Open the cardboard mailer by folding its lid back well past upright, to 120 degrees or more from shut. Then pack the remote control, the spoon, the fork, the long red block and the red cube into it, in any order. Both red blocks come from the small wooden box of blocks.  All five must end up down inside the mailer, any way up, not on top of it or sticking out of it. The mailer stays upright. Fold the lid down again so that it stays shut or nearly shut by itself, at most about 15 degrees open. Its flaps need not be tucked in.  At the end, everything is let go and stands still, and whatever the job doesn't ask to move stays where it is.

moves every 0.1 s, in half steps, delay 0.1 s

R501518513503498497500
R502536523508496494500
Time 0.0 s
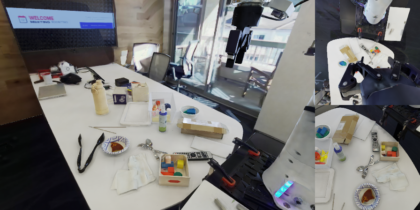C527 R565527378498600497436497423087e645463290

R505570548514492487500
R507596567520490482500
R509622582526486475500
R511636592527486472500
R514644597529484471500
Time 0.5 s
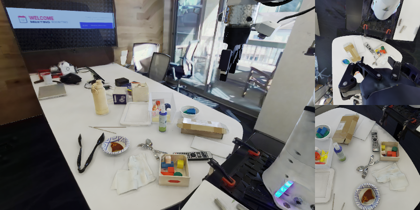C527 R565541388506600507440510421087e640458294

R516644601529486471500
R513644600529488471500
R510644599529488471500
R505648597527488472500
R501652597525488473500
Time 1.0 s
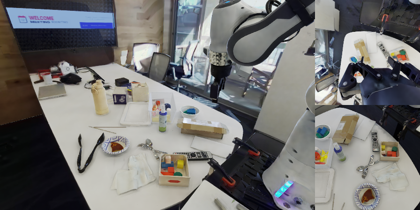C527 R569567406523593530452537421087e620447308

R495656595521488475500
R486658599521488479500e398518774
R479662607522488481500e418548789
R477668612522488481500e425582786
R480672615526490479500
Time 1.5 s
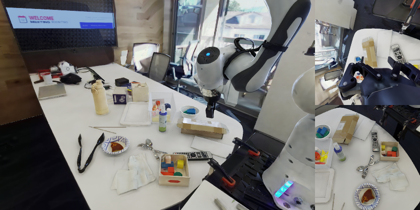C527 R573591421535580548469559425087e599445343

R482672614526490479500
R485654602521492484500
R490636588518494487500
R497612574516496491500
R502592567515496493500
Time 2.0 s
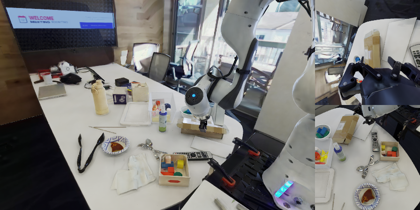C527 R573618437541569559482570431087e588464381

R506578561511496495500
R511570557510498498500
R507546543508498498500
R503526530506500499500
R498508519506500499500
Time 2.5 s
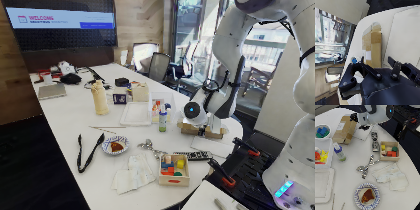C527 R575633445542566562484572433087e585477392

R494496516506498499500
R497492512506498499500
R496490511506498499500
R498492510506498499500
R498492510506498499500
R498492510506498499500
R498492510506498499500
R498492510506498499500
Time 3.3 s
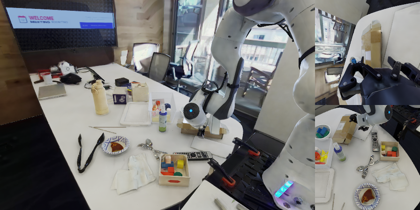C527 R575634446542566562484573433087e585479393

R497492508506498499500
R498494505
R499496503
hold
hold
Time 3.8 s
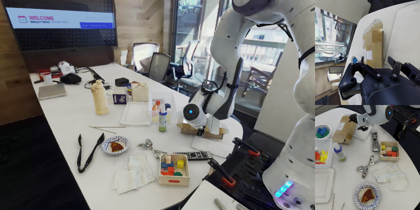C527 R574633447542565564485574435087e584479393

hold
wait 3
R504512518
R508524536
R511532552
R510540559
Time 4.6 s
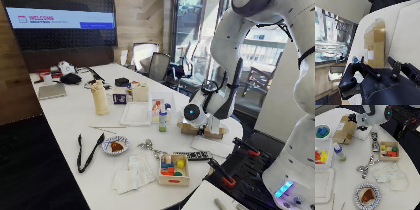C527 R575633450542563565485575436087e584480393

R507518548
R504494531495500503500
R501462526492500502500
R503438525492500502500
R509414533490500502500
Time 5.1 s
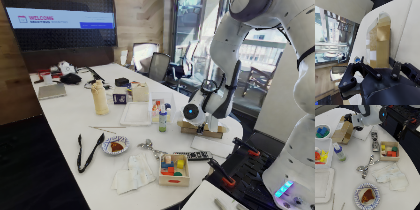C527 R576633458542562567485577438087e584481395

R515400537490502502500
R521396545490502502500
R525398550489502501500
R529414562489502501500
R531430572489502501500
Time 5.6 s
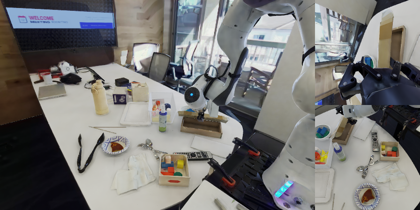C527 R577616469542561567485577438087e590472390

R530454585488502503500
R528474595488502503500
R529498601482500508500
R526516605476500511500
R525536607470500516500
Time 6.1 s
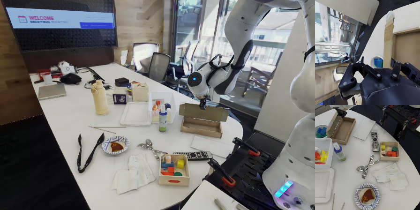C527 R583607485542563565485576437087e595470389

R524550610467500520500
R518562606466498522500
R514570602468498521500
R508574589471496522500
R502574581474496521500
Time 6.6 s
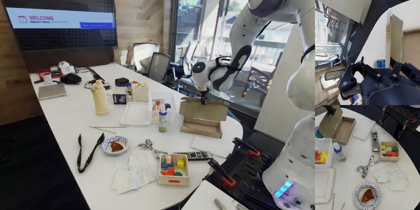C527 R589613502538576552478562425087e602480397

R496556557482496519500
R490536540489496514500
R488520526494496511500
R488508517496498511500
R491504513496498511500
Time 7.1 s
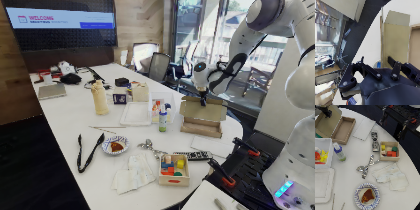C527 R590620509534582546476555420087e606489403

R492502512495498509500
R493502510495498509500
R495504509495498509500
R495504509495498509500
R497504508495498509500
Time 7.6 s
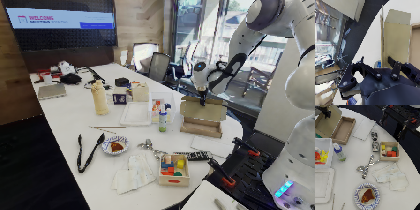C527 R589620509533582546475555420087e606489403

R497504508495498509500
R497504508495498509500
R497504508495498509500
R497504508495498509500
R497504508497498508500
R498504505
R497504503
R496502502
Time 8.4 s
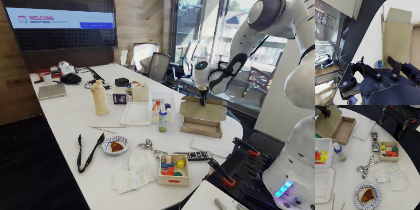C527 R589620510530584545474553419087e608490404

R494502501
R496502500
R496500500
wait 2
R493476479
R489450457
R483422431
R483396406
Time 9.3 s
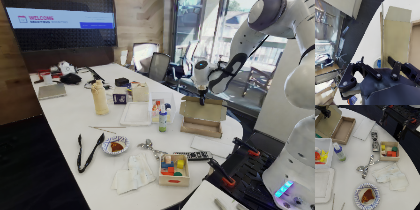C527 R587619510529584546474553419087e608488403

R470396382496508502460
R459406363493516503460
R437444344487526506461
R422476336485534507470
R410500334484538508479
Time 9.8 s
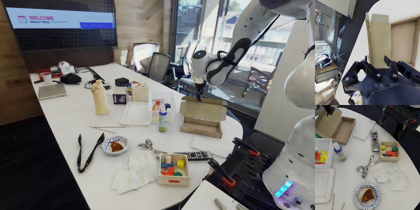C527 R575606493525588540467547418061e606474394

R404514340484540508489
R404518344484540508500e444470464
R406518349485540507500e444474469
R408518353485540507500
R409516355488542508500
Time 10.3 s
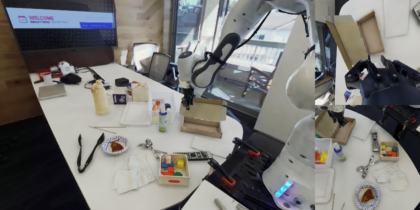C527 R552612465521595523445531423044e598470390

R410520357489542510500
R410526359489542510500
R407534360490540511500
R403542362491540513500e441508487
R398548364491540515500e436514490
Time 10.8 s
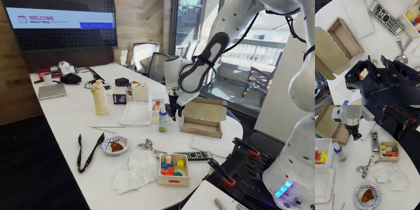C527 R530617440515598510426517435044e590471389

R396552365491540515500
R405554374493538514500
R411558383493536514500
R432562406494532511500
R450564426497526508500
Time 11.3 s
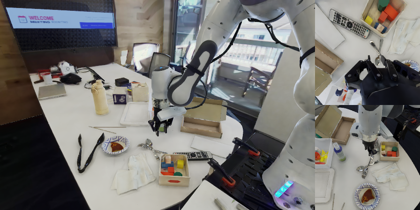C527 R508627415503600500412503452044e579476389

R473572455500520504500e439542497
R485580478503514501500
R495570494504508498500
R501558502503504497500
R503542505505504497500
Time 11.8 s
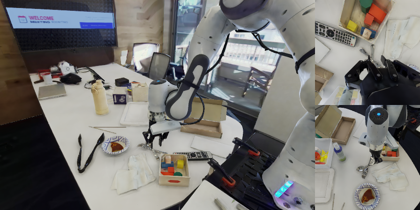C527 R502639406499600497408498460044e571484390

R503530507505502497500
R505518506507502497500
R506510504506502495500
R505506502506500495500
R507504501506500495500
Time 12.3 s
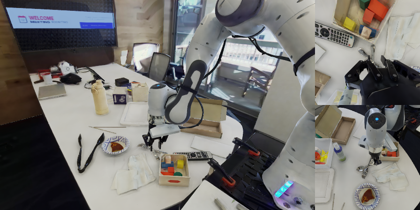C527 R502643407498600496408497461044e569488391

R509504500506500495500
R509504500506500495500
R510504502506500495500
R510504502506500495500
R512504501506500495500
R512504501506500495500
R512504501506500495500
R512504501506500495500
R512504501506500495500
R509504500505502496500
R506500499
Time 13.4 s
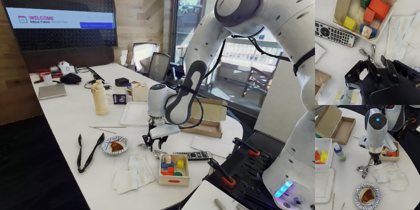C527 R502644407499600498408498461044e568488391

hold
R503496501
R503496503
R503496503
R503496503
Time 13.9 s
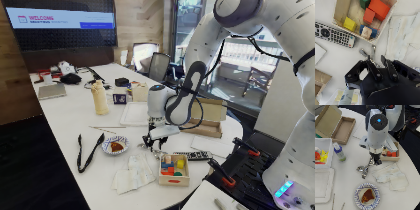C527 R502644407500600499408499462044e568488390

R503496501
R503496501
R503496501
R503496501
R502514499502494499481
R501532497502490499481
R500546496502490499484
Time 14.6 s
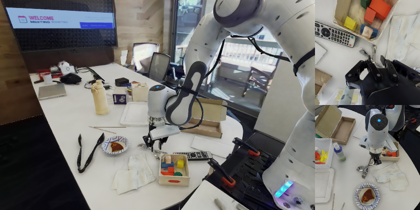C527 R503644407500600500408500460037e567488390

R495558494499494503494
R490556493
R489550496
R490540498
R488532499
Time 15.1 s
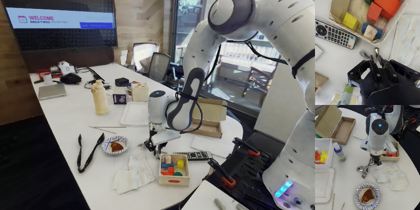C527 R504651407501600500410501457025e564492390

R490528498
R489528496
R491528495
R491528495
R491524495499500503474
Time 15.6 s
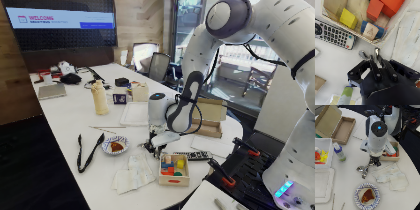C527 R504654407501600500410501457025e563495391

R492520497499500503474
R494520496499500503478
R496520495498500501486
R496520495496500502486
R496520495496500502486
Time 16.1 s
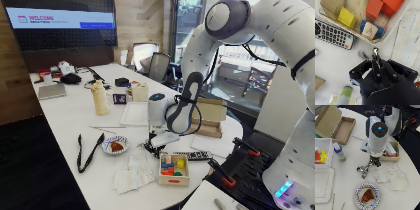C527 R503654407501600501410501457013e563495391

R497520497
R497520497
R497520497
R497520497
R497520497
R497520497
R497520497
R497520497
R496520495
R497520497
R497520497
R497520497
R497520497
R497520497
R497520497
R497520497
R497520497
R497500497
R497480499
R495464503
R492446506
R496412506
R502384504
R512362501
R523352498497496495490
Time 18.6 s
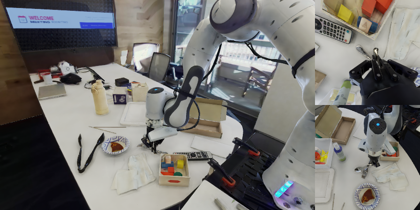C527 R498645410498600501409498458013e567490391

R563362504498488492490e573380458
R601378508500480491490e580382454
R647412514501472488490
R675440516501466488490
R690462520501464488490
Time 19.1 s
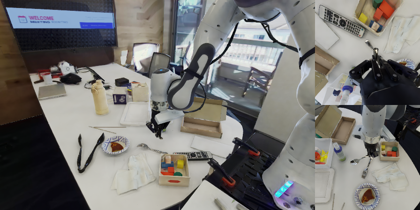C527 R508626416500600503414501450013e578475387

R690472525502460490490
R681476535505458491490
R671476542506456493490
R660476556506456495490
R653476568507456497490
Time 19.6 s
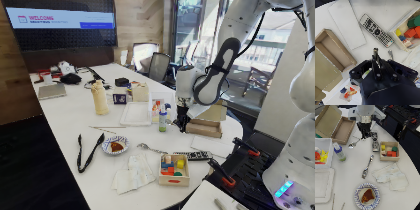C527 R541625425506600506428508431013e592468386

R641480585507454497490e558482493
R631486594507454497490e555492501
R618490607507456497490
R604494620509456496490
R593502631508456498490
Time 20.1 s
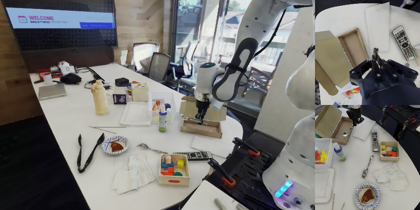C527 R569624444508599512448515416013e604467388

R587512636508456498490
R575526624507460501490
R563536612505464502490
R540554583503472503490
R522566562502480504490
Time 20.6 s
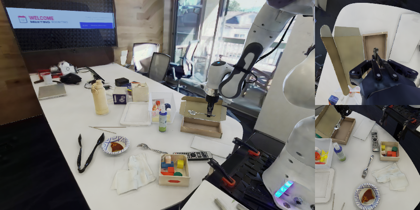C527 R587626467508598518469520407013e613474393

R503562540502486504490
R495554527502490504490
R493536519502492504490
R493524514502494504490
R492510512503496503490e488510508
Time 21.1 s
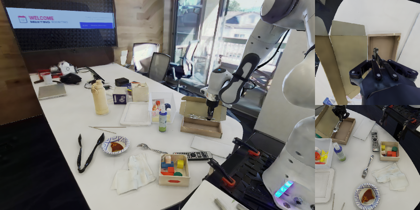C527 R589636472507598518473519406013e616484400

R493502510503496503490e488502503
R494496505
R493494503
R493494503
R495494503
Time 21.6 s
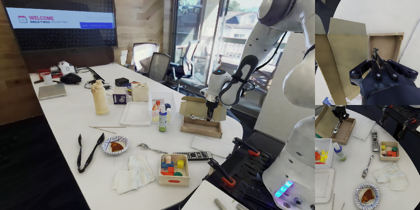C527 R589638473506598519474520406013e615485401

R495494503
R495494503
R494494501
R496494500
R497496499
R497496499
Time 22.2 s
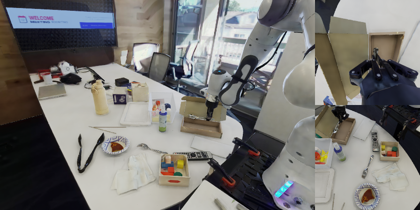C527 R588637474505598520474521406013e615485401

R499496498
R499496498
R499496498
R499496498
R499496498
R499496498
R499496498
R499496498
R497518499
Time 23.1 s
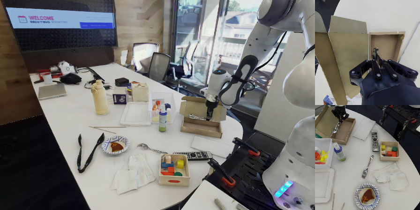C527 R588637474505598520475521405013e614485401

R496538502499498498490
R492558506
R486572513
R481578522
R479580527
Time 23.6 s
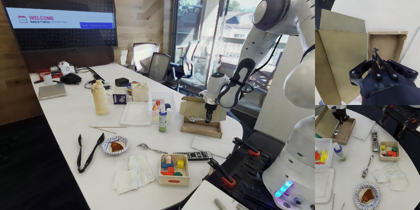C527 R588643473506598519477520405013e612489403

R485564525
R490548520
R493532514503504503514
R497520512503504503508
R497514508503504501507
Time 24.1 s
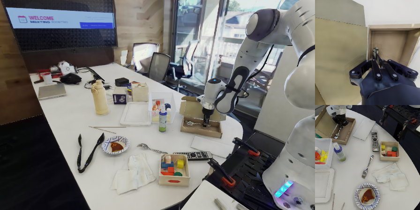C527 R585651476505598519478520405017e610497406

R499510507
R499510507
R500510504
R500512504
R500512504
R500512504
R500512504
R500512504
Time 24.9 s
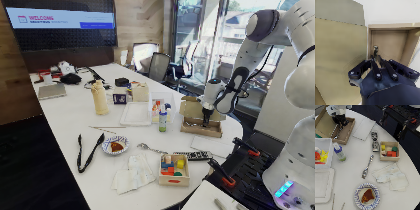C527 R585651476505598519477520405020e610498407

R500510504
R499508503
R501504502
hold
hold
